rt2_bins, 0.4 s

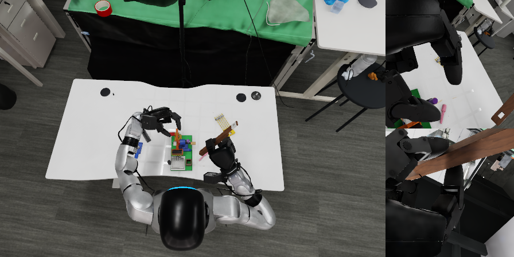R 249 -131 287, 87 -7 -49, 36 77 53, 17, tips 5 74 132, 3 99 127, -42 45 65. L 306 44 252, -60 -50 -63, -51 84 -17, 37, tips 13 -62 127, 11 -107 133, -36 -43 61. Camera -3 -33 1091, 36 0 -93, -2 -100 0

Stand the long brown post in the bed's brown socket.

0 122 159 109 76 131 192 255 128 128 128 128 128 128 128 128 128 128 127 128 128 128 128 166 128 128 128 128 128 128 128 128 128
